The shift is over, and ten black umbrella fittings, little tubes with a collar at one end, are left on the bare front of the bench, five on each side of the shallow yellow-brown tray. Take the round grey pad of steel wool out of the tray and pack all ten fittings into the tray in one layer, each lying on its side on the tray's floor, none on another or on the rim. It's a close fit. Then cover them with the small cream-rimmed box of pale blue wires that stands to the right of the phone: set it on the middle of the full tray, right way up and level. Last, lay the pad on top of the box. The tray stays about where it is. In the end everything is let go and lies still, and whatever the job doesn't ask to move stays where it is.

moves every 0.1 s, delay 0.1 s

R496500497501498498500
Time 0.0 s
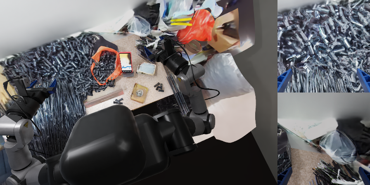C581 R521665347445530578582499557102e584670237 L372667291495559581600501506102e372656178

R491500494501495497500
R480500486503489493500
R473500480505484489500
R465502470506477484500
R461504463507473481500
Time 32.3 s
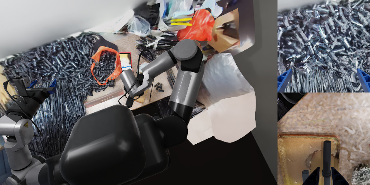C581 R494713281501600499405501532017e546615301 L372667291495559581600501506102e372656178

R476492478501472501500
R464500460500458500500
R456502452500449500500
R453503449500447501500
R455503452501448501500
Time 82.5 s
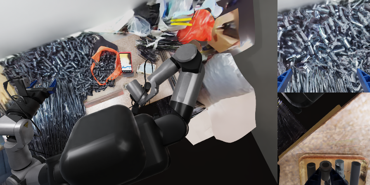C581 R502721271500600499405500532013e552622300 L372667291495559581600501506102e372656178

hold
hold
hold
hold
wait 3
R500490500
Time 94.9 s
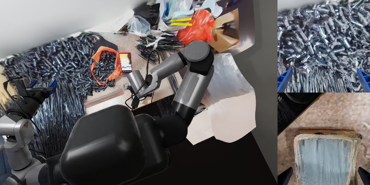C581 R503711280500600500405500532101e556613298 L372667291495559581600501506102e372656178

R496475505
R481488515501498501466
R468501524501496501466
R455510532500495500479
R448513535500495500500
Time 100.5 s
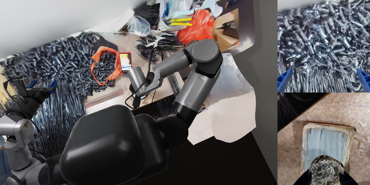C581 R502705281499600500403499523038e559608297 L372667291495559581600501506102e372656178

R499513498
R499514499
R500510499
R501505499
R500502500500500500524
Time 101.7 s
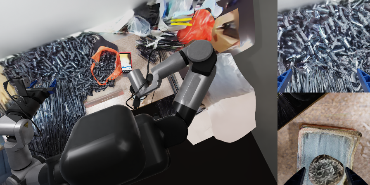C581 R503710280500600499403500523061e558609297 L372667291495559581600501506102e372656178

R498473503
R497465504
R495466509501500501540
R494469511501500501540
R495477510502500500527
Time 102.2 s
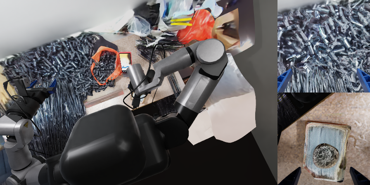C581 R502696281500600498403501523095e560603295 L372667291495559581600501506102e372656178

R496484508502500500507
R498492504
R499497502
hold
hold
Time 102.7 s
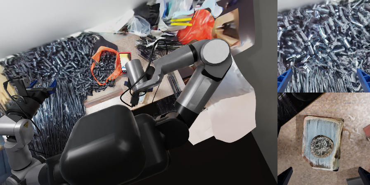C581 R501692283500600500403500524101e561600294 L372667291495559581600501506102e372656178

hold
hold
hold
hold
hold
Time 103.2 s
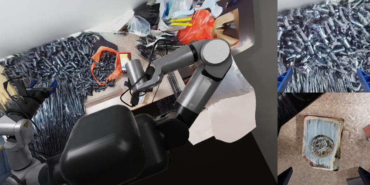C581 R501692283500600500403500523101e561600294 L372667291495559581600501506102e372656178

hold
hold
hold
hold
hold
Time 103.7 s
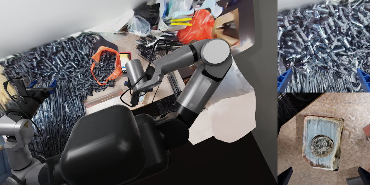C581 R501692283500600500403500523101e561600294 L372667291495559581600501506102e372656178

done
